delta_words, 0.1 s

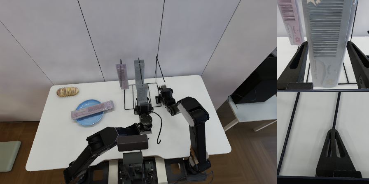R 140 888 571, -21 59 78, 97 2 25, 0. L 11 735 440, -9 0 100, 100 0 9, 60. Camera 903, -1 83 56, 100 2 0

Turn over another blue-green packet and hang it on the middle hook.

R right 5 down 26 near 13 tipnear 5 tipright 2 L left 1 down 5 away 11 tipaway 0 close 41
